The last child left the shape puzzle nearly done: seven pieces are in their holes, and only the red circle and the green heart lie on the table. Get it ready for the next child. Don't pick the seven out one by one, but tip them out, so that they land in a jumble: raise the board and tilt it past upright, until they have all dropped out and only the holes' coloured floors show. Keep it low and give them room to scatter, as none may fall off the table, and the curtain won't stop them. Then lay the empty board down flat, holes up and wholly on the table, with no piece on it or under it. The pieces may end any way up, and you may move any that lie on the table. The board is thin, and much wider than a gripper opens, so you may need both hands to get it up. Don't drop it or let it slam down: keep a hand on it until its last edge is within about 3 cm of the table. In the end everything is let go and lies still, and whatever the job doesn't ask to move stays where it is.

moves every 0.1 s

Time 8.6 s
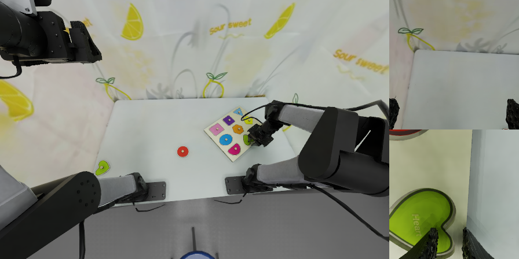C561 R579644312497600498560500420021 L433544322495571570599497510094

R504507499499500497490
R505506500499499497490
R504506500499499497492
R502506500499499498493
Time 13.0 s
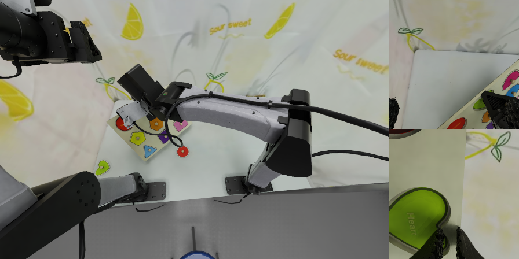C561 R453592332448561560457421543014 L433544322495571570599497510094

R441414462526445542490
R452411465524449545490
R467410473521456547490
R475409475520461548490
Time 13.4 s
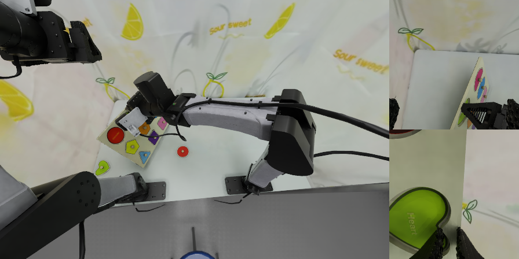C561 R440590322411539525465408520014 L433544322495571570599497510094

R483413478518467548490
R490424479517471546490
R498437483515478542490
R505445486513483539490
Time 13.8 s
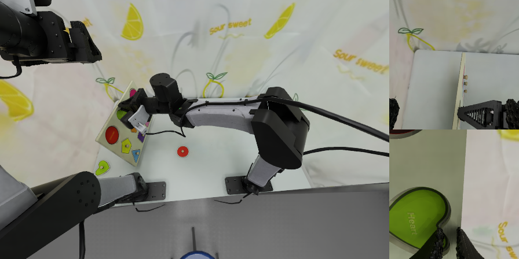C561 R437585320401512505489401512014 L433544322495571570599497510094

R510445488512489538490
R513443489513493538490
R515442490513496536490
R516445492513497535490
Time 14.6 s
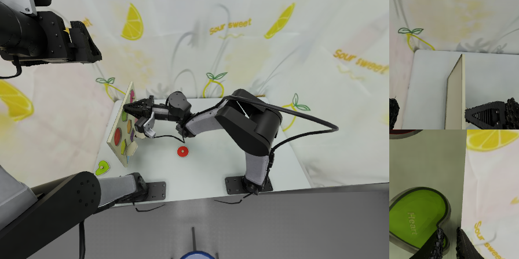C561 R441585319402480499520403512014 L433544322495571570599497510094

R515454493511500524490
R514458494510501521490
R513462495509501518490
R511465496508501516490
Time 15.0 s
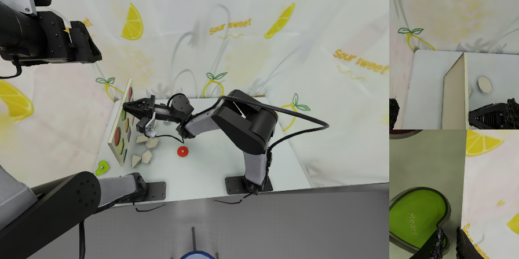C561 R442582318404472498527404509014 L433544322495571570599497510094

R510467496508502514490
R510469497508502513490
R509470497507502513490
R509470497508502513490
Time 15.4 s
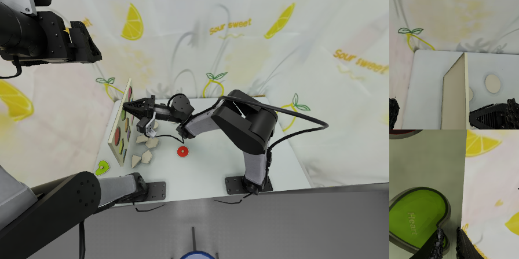C561 R442581318404472497528404509014 L433544322495571570599497510094

R509469497508502513490
R509469497508502513490
R509470497507502513490
R509470497507502513490
R509470497507502513490
R509470497507502513490
R509470497507502513490
R509471498507502512490
R508474498506502511490
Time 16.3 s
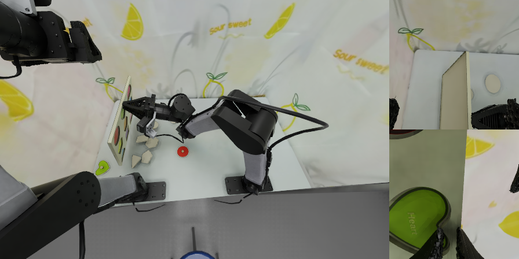C561 R443579317405468497532405507014 L433544322495571570599497510094

R506478499505502509490
R506480500505502508490
R505481500505502508490
R505482500505502508490
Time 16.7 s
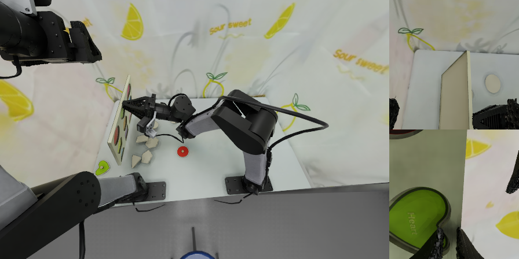C561 R443578317406467496533406507014 L433544322495571570599497510094

R505482500504502508490
R505483500504502507490
R504483500504502507490
R504483500504502507490
R504483500504502507490
R504483500504502507490
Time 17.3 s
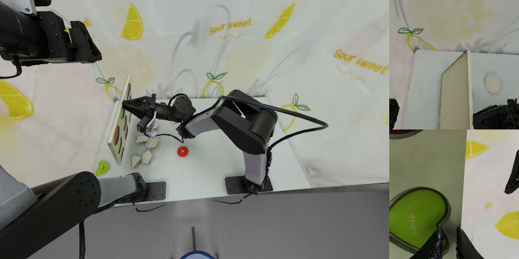C561 R443578317406466496533406506014 L433544322495571570599497510094

R505482500504502505490
R506482500504503503490
R508482500503504498490
R511480500503506493490
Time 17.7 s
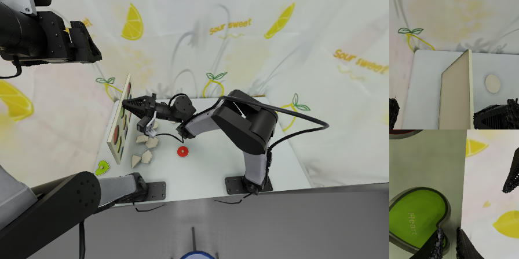C561 R444578317406467498533406506014 L433544322495571570599497510094

R517478500503509487490
R521475500504511483490
R526481503503512479490
R528492506501512475490
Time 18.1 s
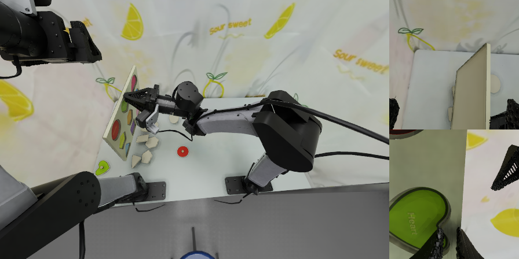C561 R448570317403477505523403501014 L433544322495571570599497510094

R532508509498512471490
R535518509496512468490
R537522508494511468490
R539518507494510469490
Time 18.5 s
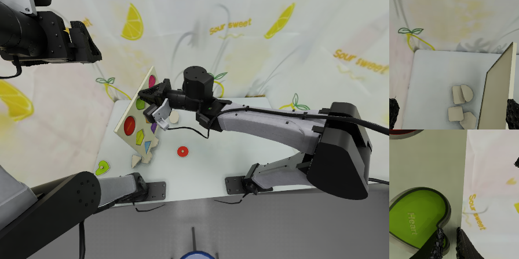C561 R460573322402509520492400505014 L433544322495571570599497510094

R541511507495509471490
R543506506495508473490
R545506505495507474490
R546510503493507474490
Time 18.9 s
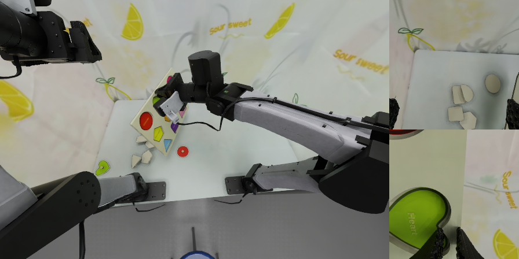C561 R471576329412535532468406514014 L433544322495571570599497510094

R547514502492506474490
R548516501491505475490
R536510496493502482490
R534513495492502483490
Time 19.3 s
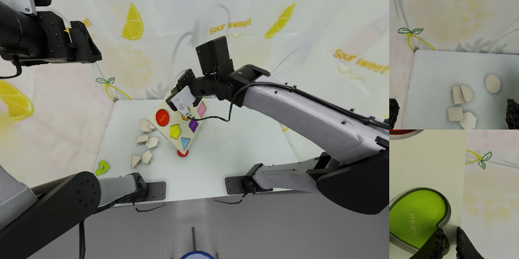C561 R484581334426556538450417525014 L433544322495571570599497510094

R534517496490502482490
R531515497491501485490
R533519500490502484490
R535525499488502483490
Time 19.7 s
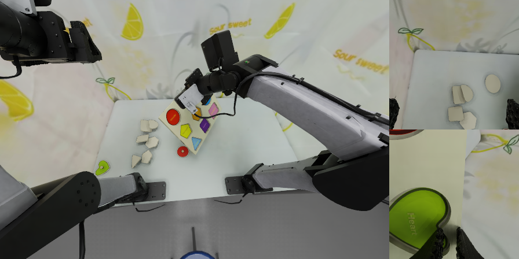C561 R492584337436566539443425533014 L433544322495571570599497510094

R532524498488501484490
R534525498487501484490
R535526497486501484490
R535526496486501485490
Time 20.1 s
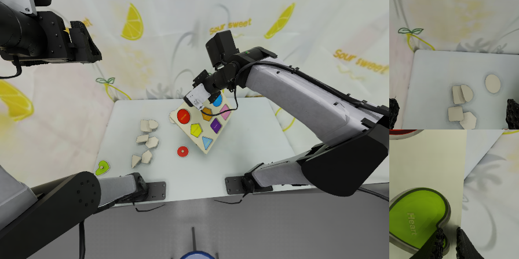C561 R504592343451579537435439545014 L433544322495571570599497510094

R534530495485502485490
R533534493484502485490
R533536493484502485490
R524526489486500489490
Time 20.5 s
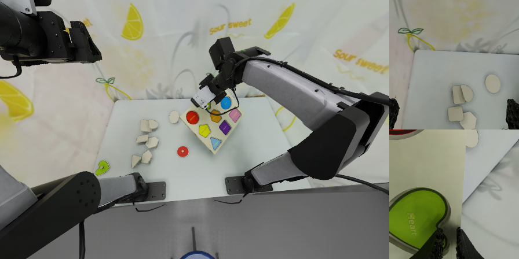C561 R513601347465588532432452555014 L433544322495571570599497510094

R522527489486500489490
R521530488485500489490
R524538491483502488490
R521532488484501490490
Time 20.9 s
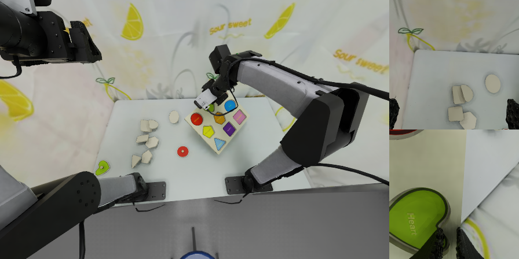C561 R519610350475593528431463562014 L433544322495571570599497510094

R519533486484501490490
R517535485483500489490
R518542485481501488490
R516535484483501490490
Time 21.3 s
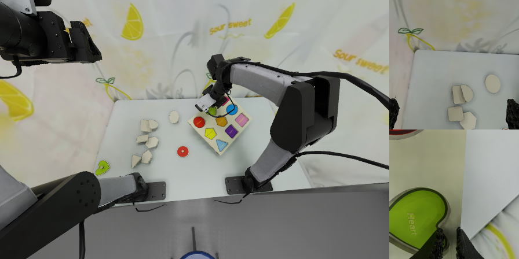C561 R522620352483596521430473566014 L433544322495571570599497510094

R514535483483501490490
R512533483484501491490
R511537483483502491490
R509527482485501493490
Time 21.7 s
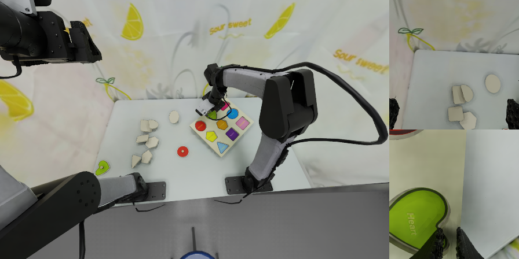C561 R525633353493599512430487570014 L433544322495571570599497510094

R507521481486500494490
R505516481488500495490
R504518481488500495490
R504520479487499495490
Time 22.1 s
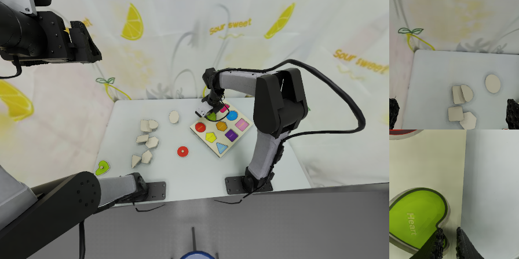C561 R525638354496599510431490572014 L433544322495571570599497510094

R505515477487499496490
R505512477488499496490
R504511477488499497490
R504514477488499497490
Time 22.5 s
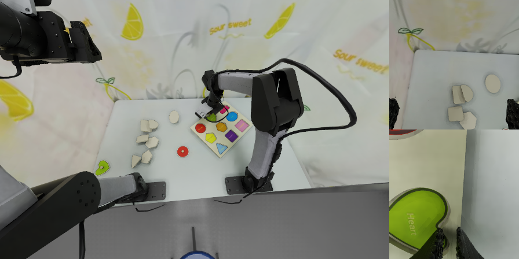C561 R526641354498600509431492572014 L433544322495571570599497510094

R504516477488499497490
R503514477489499498490
R503514477489498498490
R503515477489498498490
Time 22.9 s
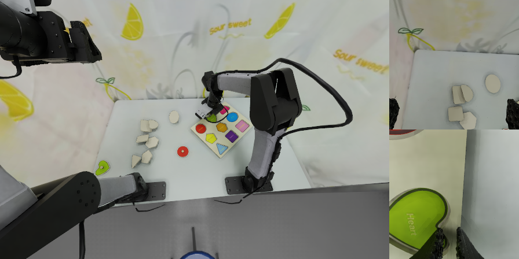C561 R526642354499600508431494573014 L433544322495571570599497510094

R503515477489498498490
R503514477489498498490
R503513477489498498490
R502513477489498499490
R502513477489498499490
R502513477489498499490
R502513476489498499490
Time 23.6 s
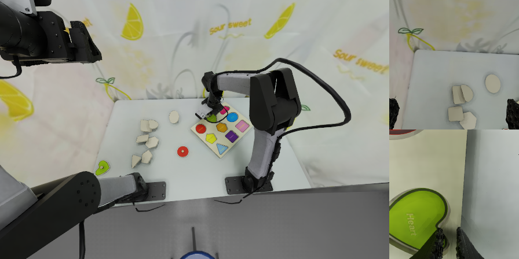C561 R527642354500600508432494573014 L433544322495571570599497510094

R502513476489498499490
R502511477490498499490
R502510478490498499490
R502510478490498499490
R502509478490498499490
R501509478490498499490
R501509479490498499490
R501509479491498499490
R501509479491498500490
R501509479491498500490
R501509478490498499490
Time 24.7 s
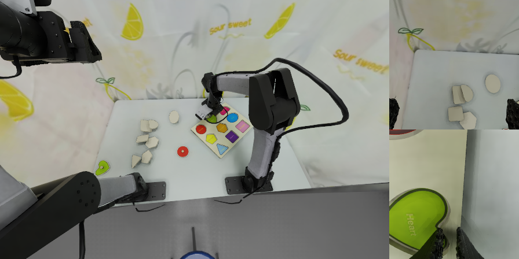C561 R527643354500600507432495573014 L433544322495571570599497510094

R501508478490498499490
R501508479490498500490
R501508480491498500490
R501508480491498500490
R501508479491498500490
R501508479491498500490
R501508479490498500490
R501511478490498500490
R501513479490498500490
R501515479491498500490
R501517478490498500490
R501516479490498500490
R500516479491498500490
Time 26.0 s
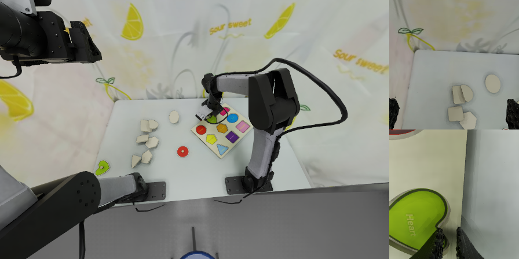C561 R527644354501600507432496573014 L433544322495571570599497510094

R500516479491498500490
R500516479490498500490
R500507479490498500517
R500499479491498500517
R500497479490498500514
R501494477490498499500
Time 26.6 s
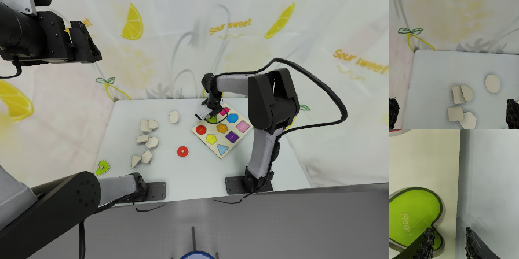C561 R527644355500600508432494573029 L433544322495571570599497510094

R501489477490498499500
R501484477489498499500
R502472476489498499515
R502461476489498499515
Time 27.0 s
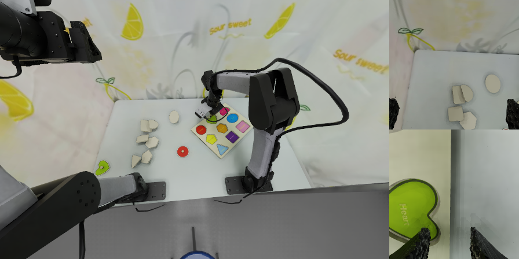C561 R526641356500600508432494573040 L433544322495571570599497510094

R503450473489498499540
R504441472490498499540
R505439469490498499535
R506440467489498499515
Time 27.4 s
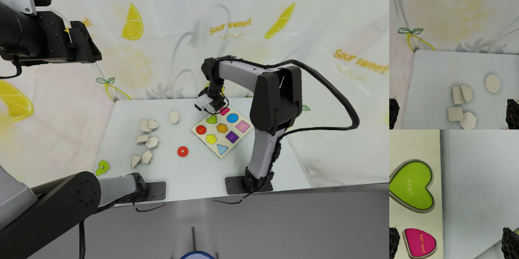C561 R525627358499600509432493573090 L433544322495571570599497510094

R507451466488498499506
R508462465488498498500
R508475464488498498500
R507483465488498498500
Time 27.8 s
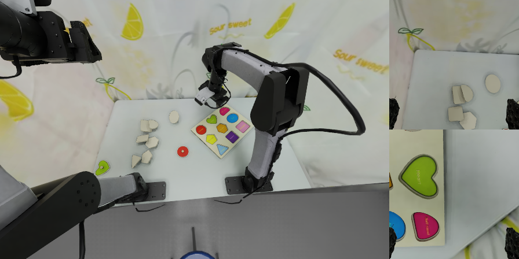C561 R525619357500600508431494573093 L433544322495571570599497510094

R507485468489498499500
R506485472491498499500
R505486473492498500500
R504486474492498500500
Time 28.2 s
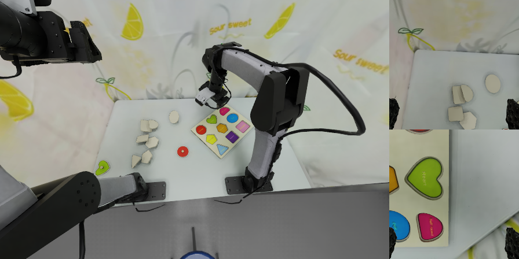C561 R526618356500600506431496573093 L433544322495571570599497510094

R504486474492498500500
R504486474492498500500
R504486474492498500500
R504486474492498500500
R504487476492499500500
R503490479493499500500
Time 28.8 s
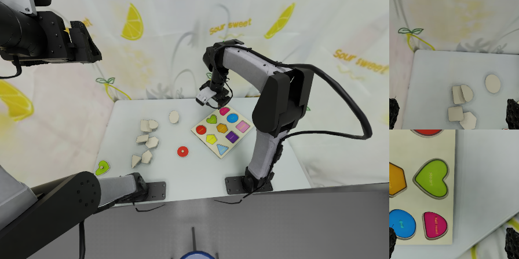C561 R526615354500600505431497573093 L433544322495571570599497510094

R502495482493499500500
R502500484493499500500
R502501485493499500500
R502501486494499500500
R502501486494499499500
R501501486494499499500
R502501486494499499500
R502501486494499499500
R502501486494499499500
R502501486494499499500
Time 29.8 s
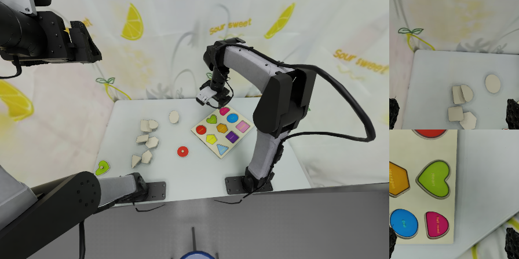C561 R527615353500600504431497573093 L433544322495571570599497510094

R502501486494499499500
R501501488494499500500
R500501491496499500500
R500500494
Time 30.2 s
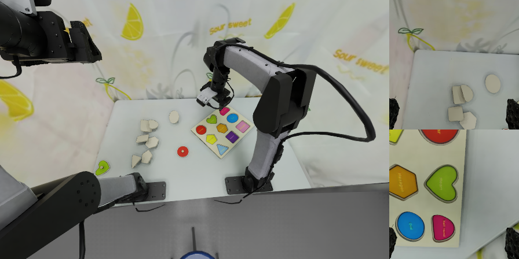C561 R527615350501600500431501573093 L433544322495571570599497510094

R500500496
R499500497
R499501497
R499501497
R499501497
R499501497
R499501497
R500501498
R500501498
R500501498
R500501498
